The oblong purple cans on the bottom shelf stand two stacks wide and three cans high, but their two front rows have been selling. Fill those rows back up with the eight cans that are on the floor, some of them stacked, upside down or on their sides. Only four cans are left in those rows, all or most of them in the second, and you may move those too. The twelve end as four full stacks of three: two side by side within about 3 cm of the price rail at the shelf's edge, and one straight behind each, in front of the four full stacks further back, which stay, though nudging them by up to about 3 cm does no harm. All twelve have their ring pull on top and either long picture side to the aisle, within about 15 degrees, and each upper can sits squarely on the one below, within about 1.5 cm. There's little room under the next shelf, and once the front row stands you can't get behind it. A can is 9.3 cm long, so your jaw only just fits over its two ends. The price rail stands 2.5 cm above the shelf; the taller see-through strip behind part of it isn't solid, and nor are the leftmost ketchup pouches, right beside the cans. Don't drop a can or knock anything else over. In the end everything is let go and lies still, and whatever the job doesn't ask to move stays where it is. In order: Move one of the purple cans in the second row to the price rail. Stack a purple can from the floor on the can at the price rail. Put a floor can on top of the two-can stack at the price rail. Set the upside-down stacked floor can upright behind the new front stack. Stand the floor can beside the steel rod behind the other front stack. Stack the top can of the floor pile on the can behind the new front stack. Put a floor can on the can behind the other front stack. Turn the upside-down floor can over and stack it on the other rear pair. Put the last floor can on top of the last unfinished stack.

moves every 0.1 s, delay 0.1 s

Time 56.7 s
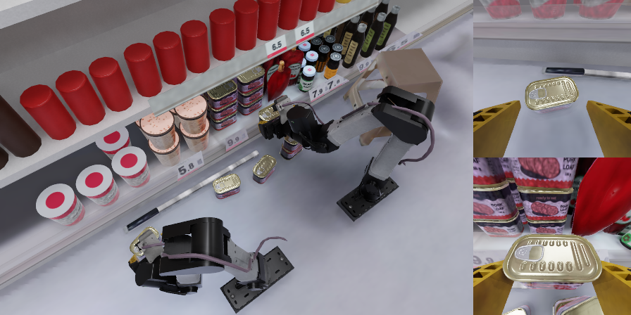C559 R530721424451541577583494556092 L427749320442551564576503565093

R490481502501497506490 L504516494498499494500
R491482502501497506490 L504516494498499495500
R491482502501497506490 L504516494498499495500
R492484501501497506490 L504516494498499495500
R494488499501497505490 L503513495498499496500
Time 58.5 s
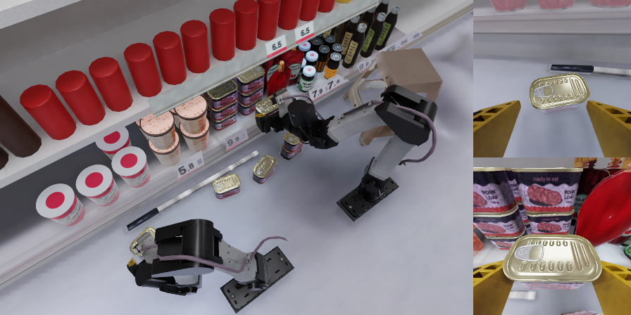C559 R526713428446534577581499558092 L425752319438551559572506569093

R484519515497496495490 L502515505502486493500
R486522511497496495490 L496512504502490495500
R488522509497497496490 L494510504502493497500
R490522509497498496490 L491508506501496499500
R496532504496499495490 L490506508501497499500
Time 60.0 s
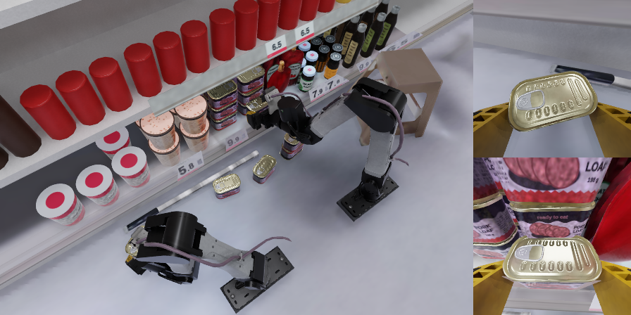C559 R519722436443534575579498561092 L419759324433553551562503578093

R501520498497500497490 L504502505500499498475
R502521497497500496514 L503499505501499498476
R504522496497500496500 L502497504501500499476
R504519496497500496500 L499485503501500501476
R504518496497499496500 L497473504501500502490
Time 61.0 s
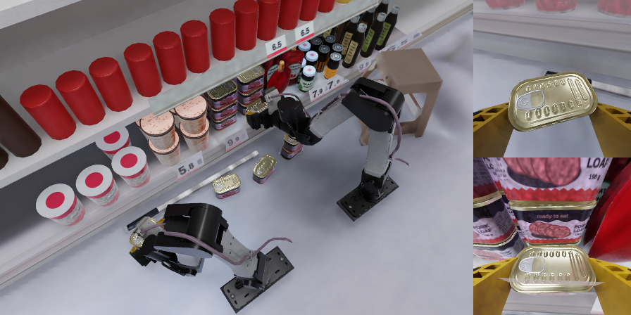C559 R519723437443533575579499561093 L425750330435555552564504577092

R513525488495499494500 L525467523500502507490
R513522488496499494500 L524467523501502507490
R512521488496499495500 L525468522501501507490
R511520485496499495500 L525468522502501506490
R509519483496498495500 L525468521502500506490
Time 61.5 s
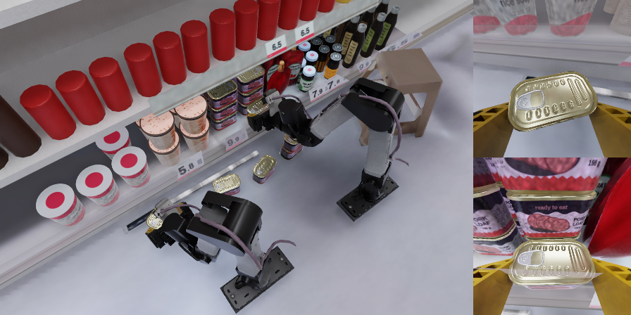C559 R520724436443535575579498561093 L439742341437554556570508571092

R509518482496498495500 L524468521502499506490
R510518482496499495500 L520464522504499507490
R510517483497499495500 L516462522505498507490
R511517484497499495500 L513459523506497507490
R511517486497499495500 L507464519506497507490
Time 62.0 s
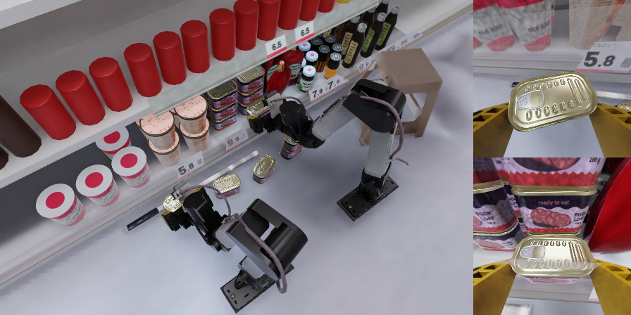C559 R521725434443535574579498562093 L453735351440554559574510566092

R513516484496500495500 L506460522507497507490
R515515482496500494500 L509457525508497507490
R516514481496500494500 L516453530509498506490
R515516483496500494500 L508456524510497506490
R517516481495500494500 L508457524510496506490
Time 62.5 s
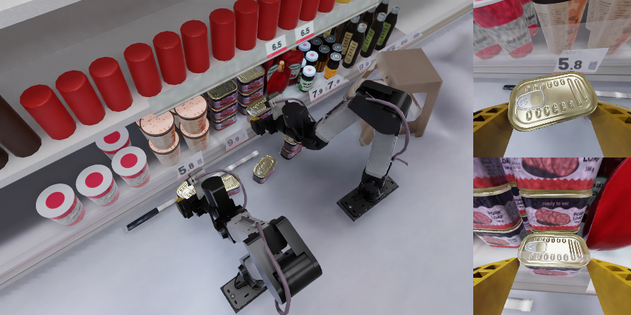C559 R522723431442535574578498562093 L463729358442555560577512563092

R520516479495500493500 L511458526509497505490
R522513477495500494500 L518456531509498504490
R518514481496501494500 L509458524510497504490
R528518481493500493500 L509460525510496503490
R538523479490499491500 L513464527509496502490
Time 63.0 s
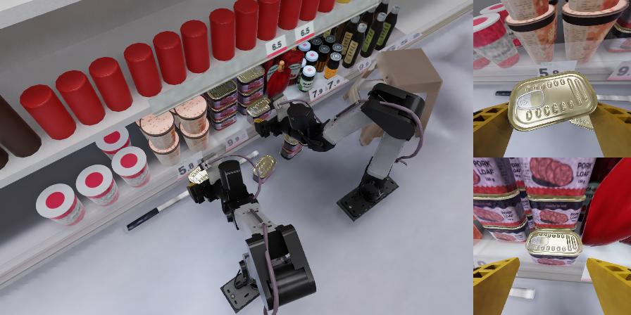C559 R526721426442536573577497563093 L472723367444555562579512560092

R545522477489497491500 L520465532508498502490
R543521476489495493500 L521466535508497501490
R543525473489494492500 L520468534508497500490
R542530470488492491500 L520468535509497500490
R541532469488492491500 L520469537509497500490
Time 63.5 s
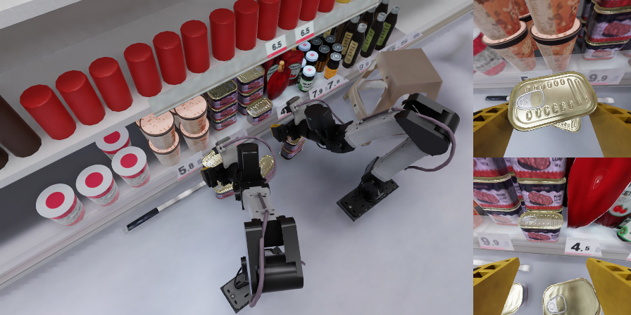C559 R541722420443546568576498565093 L483718378447556564581512557092

R540532469488491491500 L521472538508497499490
R539533468488491491500 L521473538508497499490
R536532470489491491500 L520476539509497499490
R533531472490491492500 L519478541509497498490
R530531473491491492500 L518481541508498498490
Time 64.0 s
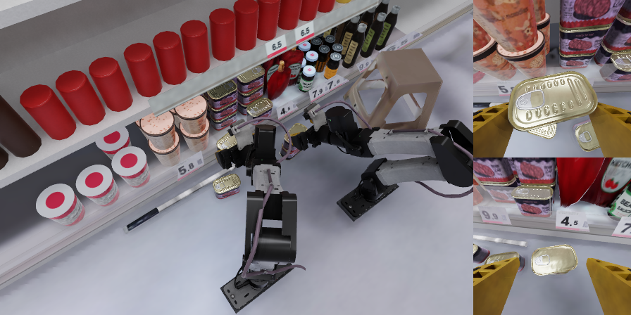C559 R556725413443555561573500568093 L494715392450556566583509555092

R520529476492492493500 L510481528508497499490
R510532483492492494500 L507483527508498499490
R506536488492493494500 L505484527508498499490
R506540489491494493500 L505485531509498498490
R507541486490495492500 L506484529509499498490
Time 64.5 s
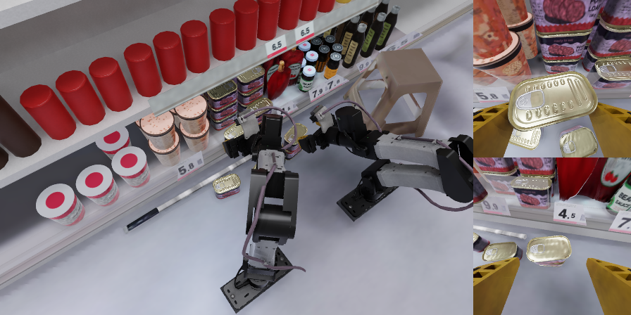C559 R561727412441557557569499572093 L499717402452557567584506554092

R507534486491496493500 L505482523508499499490
R505531487492497495500 L502484518507499499490
R504529488493497496500 L499486514506499499490
R504530487492498495500 L497488513505499500490
R505531486492498494500 L496488513505499500490
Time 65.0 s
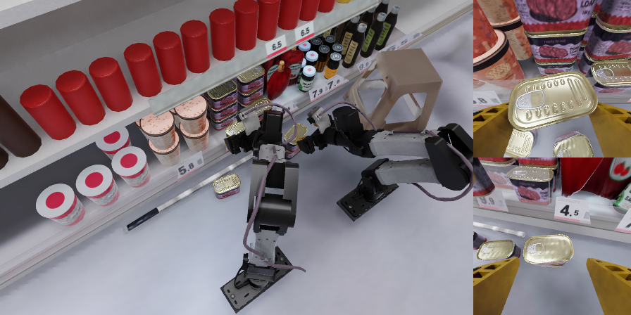C559 R560730413441559555567498574093 L501719406453557567584505554092

R504529486492498495500 L495487513506499500490
R505528487492498495500 L495487513506499500490
R505527487492499495500 L494487512505499500490
R505525486493498495500 L493486510504498500490
R506523486493498496500 L493486509504498500490
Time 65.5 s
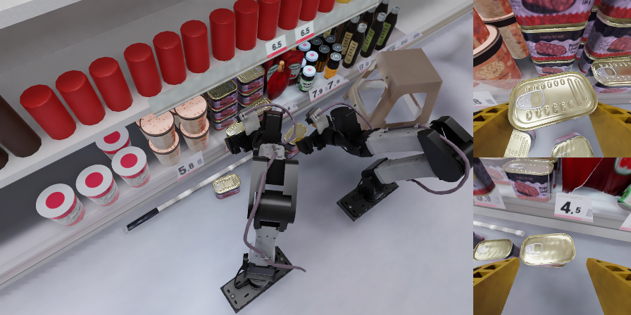C559 R559733414441560555567498574093 L501721408453558567584505554092

R506522486493498496500 L494486509504499500490
R506523485493498496500 L494486508505499500490
R506523485493498496500 L495486508504499501490
R506520487494499496500 L495486508504499501490
R503512491496499498500 L496486508504499501490
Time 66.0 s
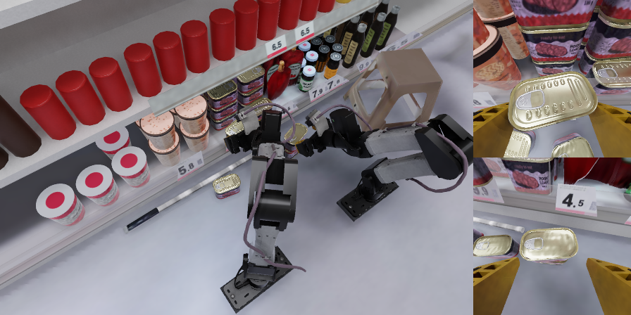C559 R560736412442563552567499574093 L500721408454558567584504554092

R501506495 L497489505504499501490
R501504496 L498493503
R500503497 L498496501
R500502498 L498497500
L499497500
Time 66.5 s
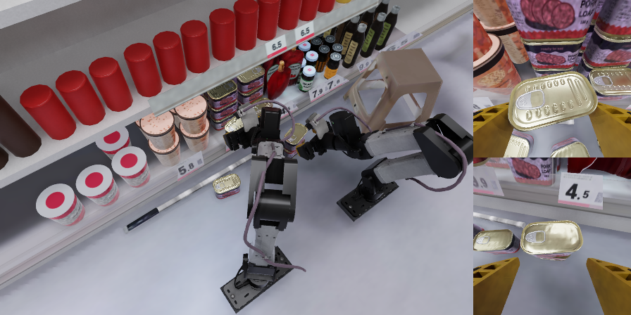C559 R560738411442564550566500575093 L500719410453556569584503555092

L499497500
L499497500
L500498500
L500498500
hold
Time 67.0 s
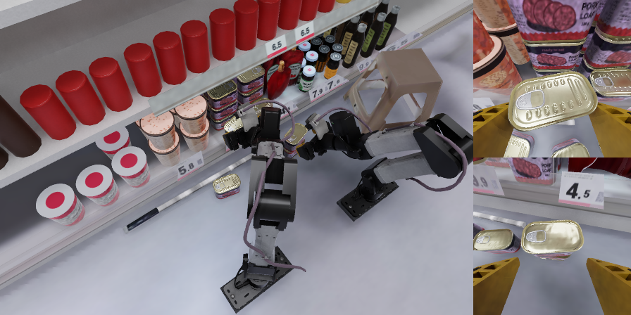C559 R560738410442564550566500575093 L499718410452555569583503555092

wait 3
R500503505503499503500 L497513500496505500490
R499505509506498506500 L493528500492510500490
R499506506504498504500 L494531498491510500490
R499509503503496503500 L496527504492513500490
R495506506505495505500 L500518512495515499490
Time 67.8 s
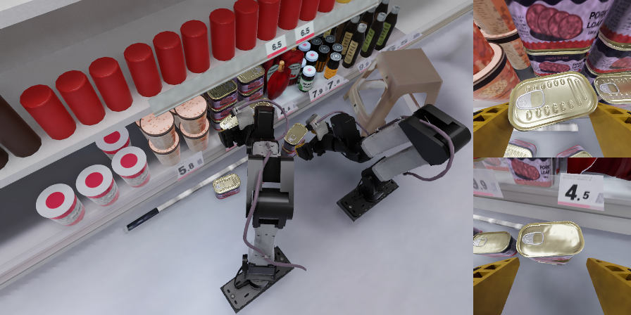C559 R560740412439559552565501576093 L496718413454554571585504552092

R490506508504495504500 L499517514496512499490
R487506506503495502500 L498520513495509499490
R488504507503497501500 L502530506494507498490
R489504509503498501500 L503539498493506498490
R489504511503498501500 L504540495493504498490
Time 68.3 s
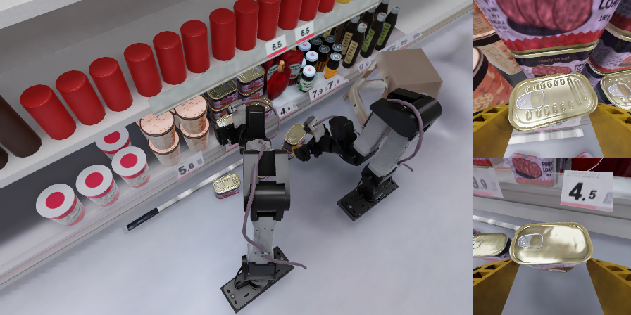C559 R557744414435555552563501578093 L493722417460555573589505545092

R488503513504499501500 L504541492493504498490
R487500514503499501500 L503539489493503498490
R486499514 L503537488493503498490
R486494516503500501500 L503519494497502498490
R487494515503500501500 L503501500500503498490
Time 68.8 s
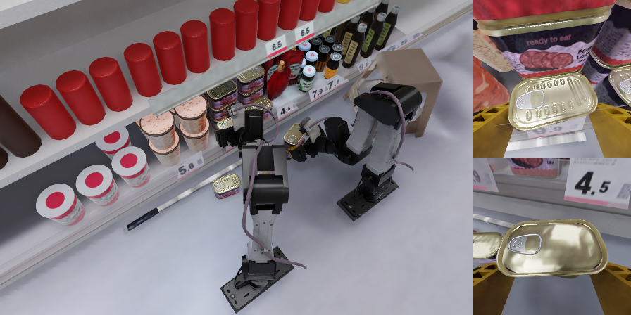C559 R554748416434556550561501579093 L493727418461554574590505544092

R490492513503501501500 L503500500500502498490
R494493509503501501500 L503501500500503498490
R498495505 L503501500500503498490
R498495505 L503502500500502498490
R497495505 L503502500500502498490
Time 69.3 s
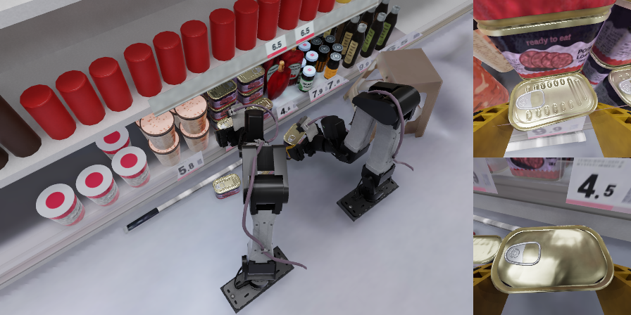C559 R553747417434556550561501579093 L493727418461554574590505544092

R497495505502501501476 L503507498499502498514
R497495505502501501476 L503513496497502498500
R495492508503501502478 L502513496497502498500
R493489510504501502478 L502513495497501499500
R491480513505500503478 L502517492496502499500
